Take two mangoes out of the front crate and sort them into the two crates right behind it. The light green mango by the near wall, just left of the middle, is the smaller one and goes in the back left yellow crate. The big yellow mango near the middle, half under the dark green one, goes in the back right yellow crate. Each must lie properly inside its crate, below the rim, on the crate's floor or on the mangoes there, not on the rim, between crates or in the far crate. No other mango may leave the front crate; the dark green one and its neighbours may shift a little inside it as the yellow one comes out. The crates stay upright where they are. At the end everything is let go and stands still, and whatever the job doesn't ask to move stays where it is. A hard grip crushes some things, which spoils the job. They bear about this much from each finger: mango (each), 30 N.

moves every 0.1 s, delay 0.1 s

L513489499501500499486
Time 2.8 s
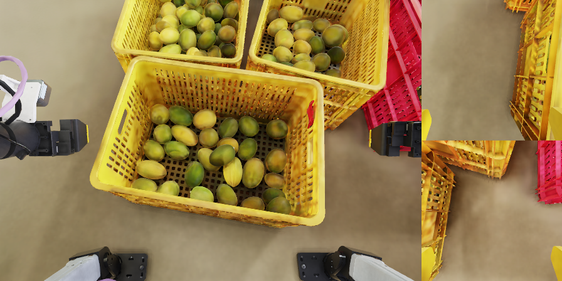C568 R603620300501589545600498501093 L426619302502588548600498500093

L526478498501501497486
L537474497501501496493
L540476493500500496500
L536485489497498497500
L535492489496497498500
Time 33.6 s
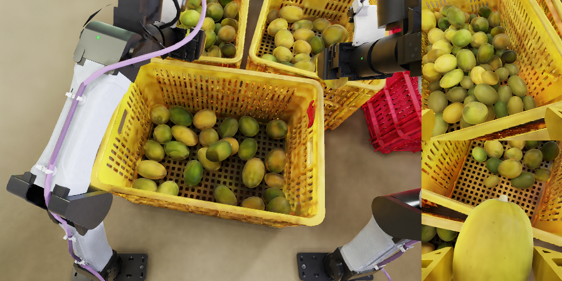C568 R575611339499584554600499505059 L487612363528561574594499465086

R506478508510500502500
R506477508510500502500
R503477507510500502500
R500477506510499502500
R499476505510499502500
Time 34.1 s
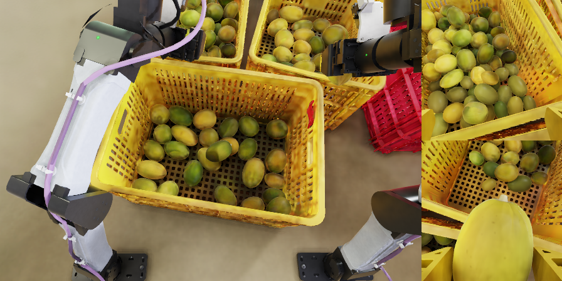C568 R577611340499584554600499504059 L487612363528561574594499465086

R499476505510499502500
R499476505510500502500
R500480504509500501500
R500486502506500501500
R500490500504500501500
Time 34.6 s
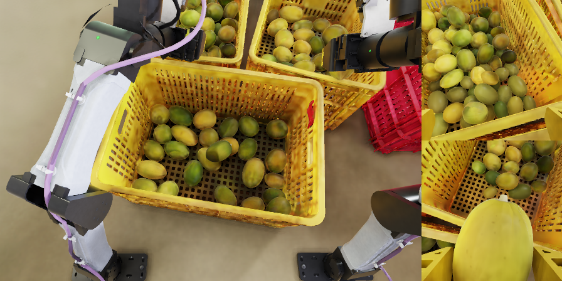C568 R577608342497580559600499505059 L487612363528561574594499465086

R501492497
R501493497
R501493496
R501494495
R500495495
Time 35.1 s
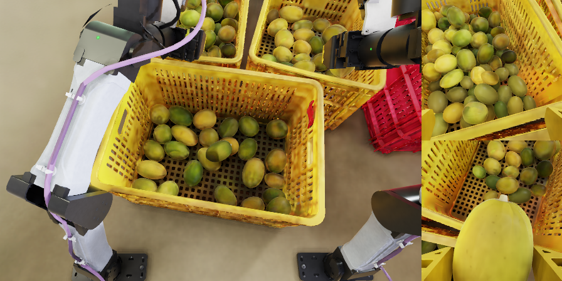C568 R577607342497579561600500505059 L487612363528561574594499465086

R500497497
hold
R500504500
R500504501
R500504501
R500504501
R500504501
R500504501
R500504501
R500504501
R500503500
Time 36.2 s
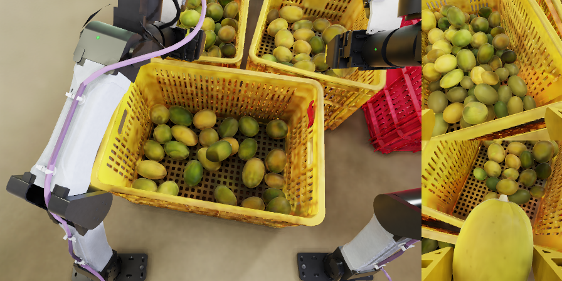C568 R577605341497578562600500505059 L487612363528561574594499465086

R500502500
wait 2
R507501514502502501500
R514501527505503502500
R514501530506503502500
R514505537506503502500
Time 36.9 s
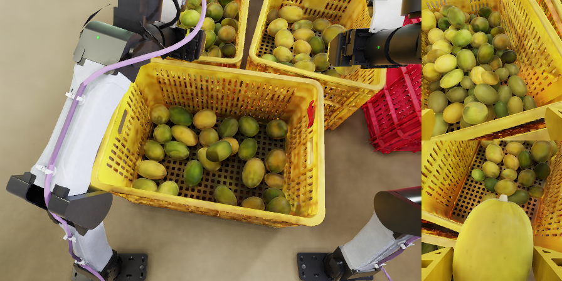C568 R581606345498578563600501502059 L487612363528561574594499465086

R512507541507502503500
R513508544507502504500
R514516542505502504500
R513522539503502503500
R510527535501502503500
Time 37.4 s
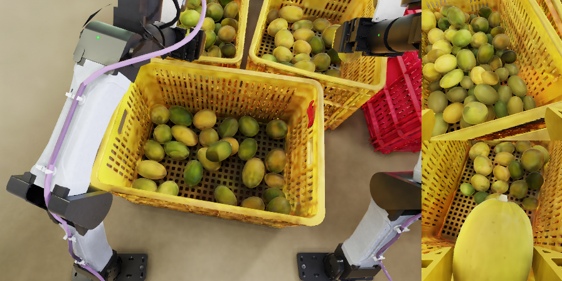C568 R587612356499576565600504497059 L487612363528561574594499465086

R505522527500501503500
R503531524497502503500
R503537520494502504500
R504542519493503504500
R503536517494503504500
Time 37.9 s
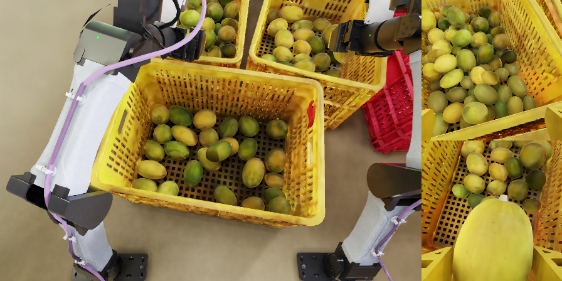C568 R591623364498579561600506495059 L487612363528561574594499465086

R502541514492504505500
R500543511491504505500
R500549510488505506500
R501542508490505505500
R500544505488505505500
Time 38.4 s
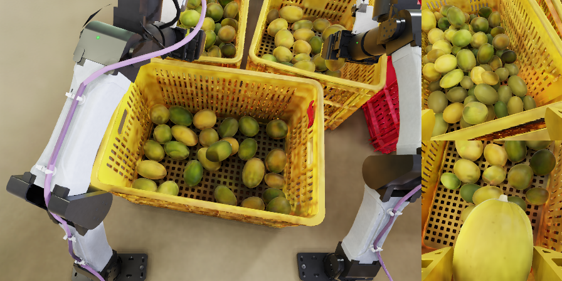C568 R592639368497586551599509491059 L487612363528561574594499465086

R499542499487505506500
R499546497485506506500
R499540495486505505500
R499542492485505505500
R498542488484506505500
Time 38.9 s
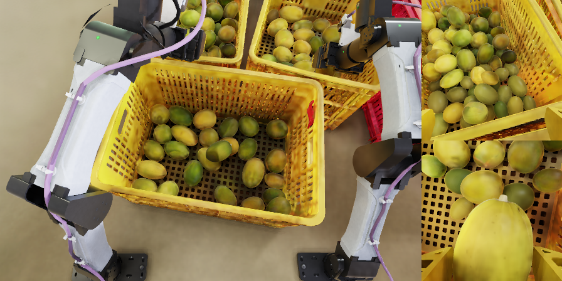C568 R592652369495591541599511487059 L487612363528561574594499465086

R498546487483506505500
R498539488485505505500
R498540485484505504500
R499537483484506503500
R499535482485506503500
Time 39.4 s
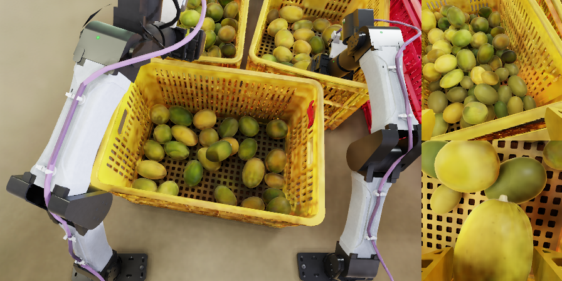C568 R593667367493596526598512482059 L487612363528561574594499465086

R498534482485506503500
R498530482486505503500
R498530481486505502500
R498528480486505502500
R498526479487505501500
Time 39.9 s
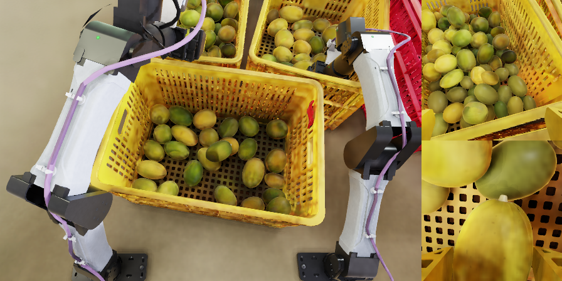C568 R592674365493598520597512478059 L487612363528561574594499465086

R498525479487505501500
R498521481489504501500
R499513486492504500500
R499512487492504500500
R499509488493504500500
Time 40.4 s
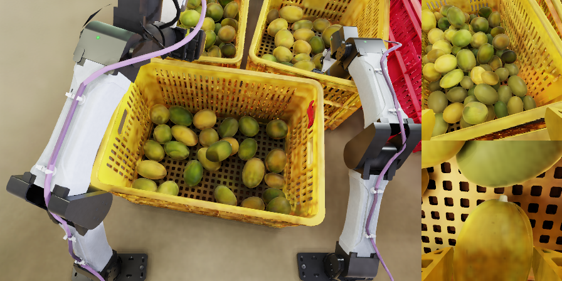C568 R592680362492599513596511476059 L487612363528561574594499465086

R499509488493504500500
R499509488493504500500
R499509488493504500500
R499508489494503500500
R499508489494503500519
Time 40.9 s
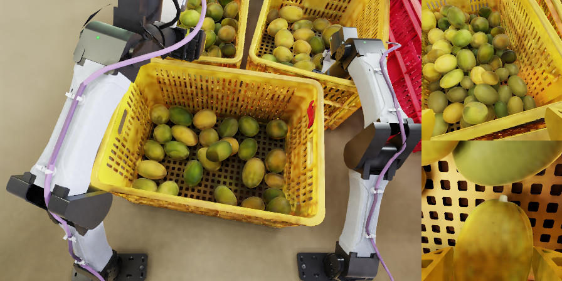C568 R592680361492599512596511475059 L487612363528561574594499465086

R499507489494503500519
R499504489494503500511
R499504490494502500500
R499504491495502500500
R498503492496501500500
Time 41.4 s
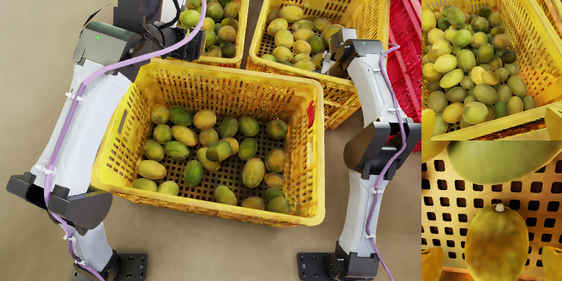C568 R592681361492599511596510473077 L487612363528561574594499465086

R498504494497500500500
R498504495
R498504496
R499503497
R499502498
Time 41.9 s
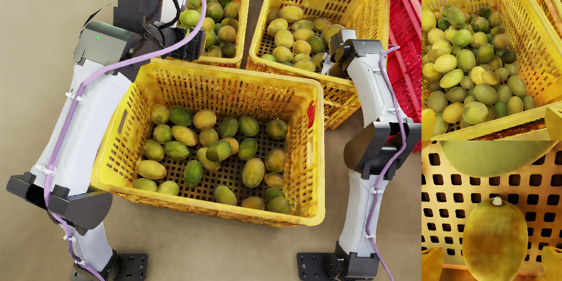C568 R592681360492599509595510471077 L487612363528561574594499465086

R499502499
R500502500
R500502500
R500502500
R500502500
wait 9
R499487510505499499500
R498474520511498499500
R499454526517497498500
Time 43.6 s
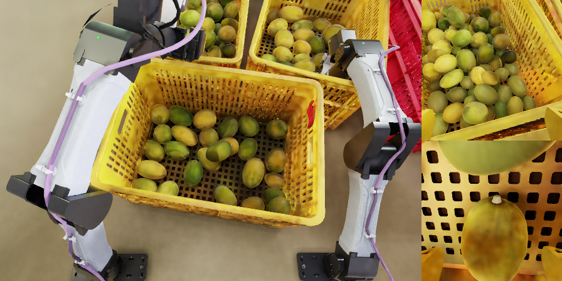C568 R592681360492599509595510471077 L487612363528561574594499465086

R499439526521497498500
R499428519522496496500
R498417513523496495500
R498423511522497495500
R496407508525496494500
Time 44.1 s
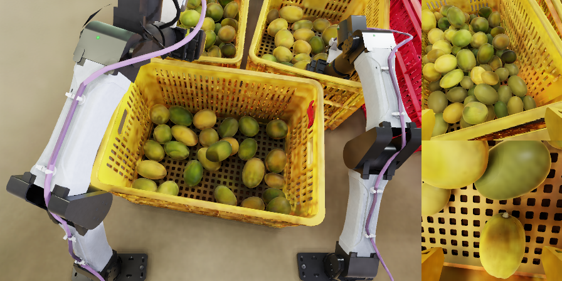C568 R592667366494597525596512476077 L487612363528561574594499465086

R497424506521497494500
R497419505523497493500
R497414501524496492500
R498426501521497493500
R497416498524497492500
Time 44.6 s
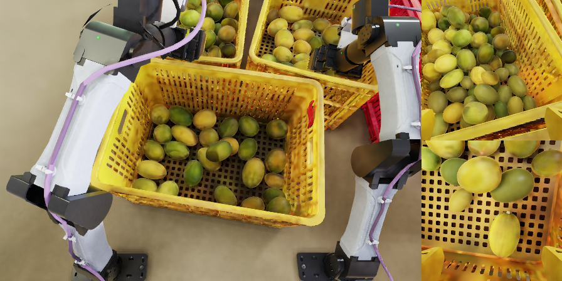C568 R591649365497592538598511481077 L487612363528561574594499465086

R496413493524496491500
R496427495521497492500
R495421492523496492500
R496422489523496491500
R495419486524496490500
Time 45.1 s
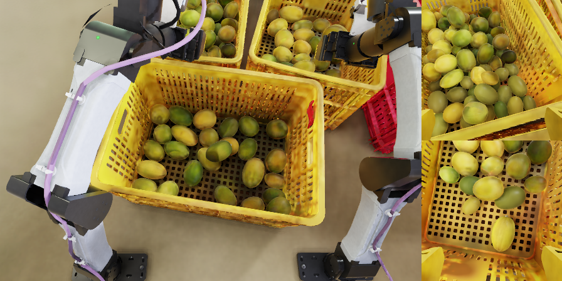C568 R589631362502586551599506487077 L487612363528561574594499465086

R497429491522497492500
R499444497519499495500
R502460502514500496500
R502469504512500497500
R501469504512500498500
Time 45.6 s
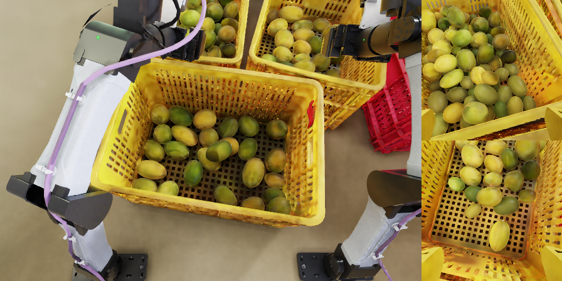C568 R588620358505580559600501491077 L487612363528561574594499465086

R501469504512500498500
R500471503511500499500
R500474501509500499500
R499479499507500500500
R500487499504500500500
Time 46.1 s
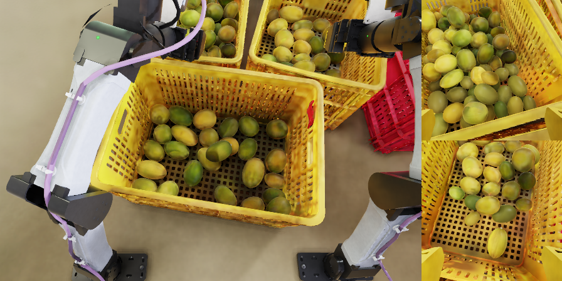C568 R588614359506575566600500491077 L487612363528561574594499465086

R500494500
hold
R500503501
R500506501
R500507500
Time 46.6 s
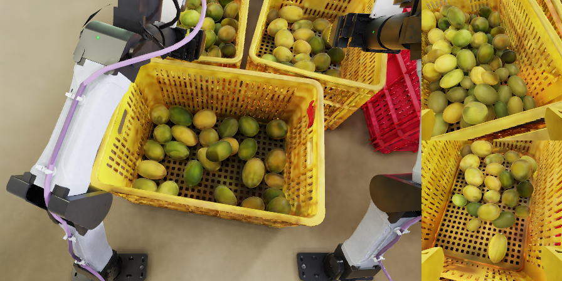C568 R588611359506573569600500491077 L487612363528561574594499465086

R500507500
R500509500
R500509500
R500509500
R500509500
R500509501
R500508501
R500508501
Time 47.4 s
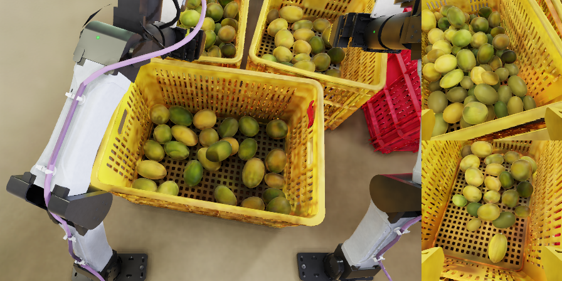C568 R588610359506573568600500491077 L487612363528561574594499465086

R500506501
R500503501
hold
hold
hold
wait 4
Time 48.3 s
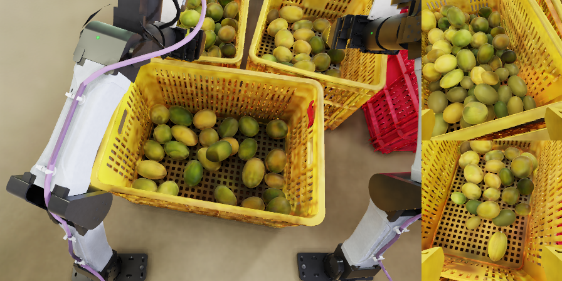C568 R588612359506574567600500491077 L487612363528561574594499465086

hold
hold
hold
hold
hold
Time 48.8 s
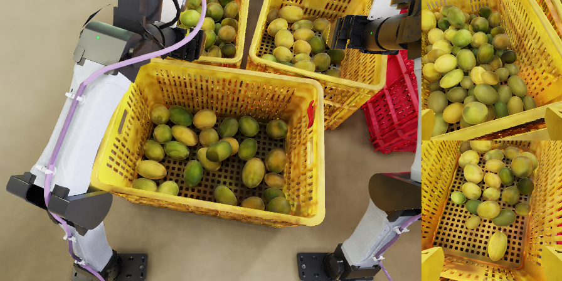C568 R588612359506574567600500491077 L487612363528561574594499465086

done
